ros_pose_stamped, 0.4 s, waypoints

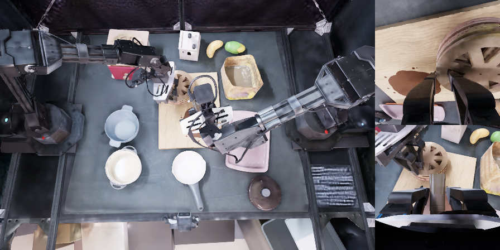R 12 -51 149, 71 20 -68, 28 -96 1, 24. L 95 29 59, -14 -22 -97, 98 -17 -10, 16. Camera -282 -15 874, 32 0 -95, -2 -100 -1
right_pose: {position: {x: 0.0125, y: -0.0510, z: 0.1495}, orientation: {x: -0.907, y: -0.131, z: -0.397, w: 0.051}}
right_gripper: {position: 0.0240}
left_pose: {position: {x: 0.0946, y: 0.0286, z: 0.0593}, orientation: {x: 0.755, y: 0.643, z: -0.123, w: 0.038}}
left_gripper: {position: 0.0157}

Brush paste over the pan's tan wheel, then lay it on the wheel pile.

right_gripper: {position: 0.0000}
left_pose: {position: {x: 0.0927, y: 0.0285, z: 0.0571}, orientation: {x: 0.755, y: 0.643, z: -0.123, w: 0.038}}
left_gripper: {position: 0.0307}
